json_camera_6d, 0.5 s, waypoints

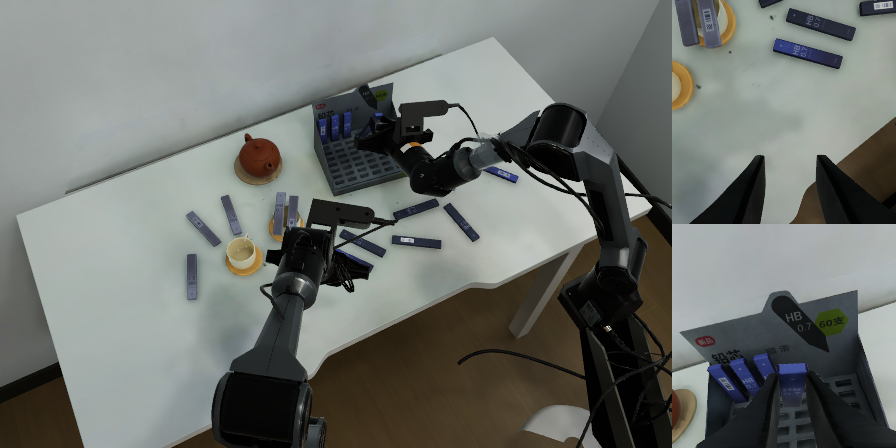R 86 -205 1304, -39 -56 73, 92 -14 37, 17. L -24 77 1088, 6 20 98, 98 16 -9, 31. Camera 1123, 0 -54 -84
{"right": {"position": [0.086, -0.205, 1.304], "rotation": [0.103, -0.814, -0.572, 0.917, -0.145, 0.372], "gripper": 0.017}, "left": {"position": [-0.024, 0.077, 1.088], "rotation": [0.177, -0.966, 0.187, 0.983, 0.163, -0.089], "gripper": 0.031}}

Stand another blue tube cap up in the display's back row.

{"right": {"position": [0.074, -0.221, 1.322], "rotation": [0.129, -0.784, -0.607, 0.920, -0.134, 0.368], "gripper": 0.003}, "left": {"position": [-0.024, 0.077, 1.088], "rotation": [0.177, -0.966, 0.186, 0.983, 0.163, -0.090], "gripper": 0.031}}
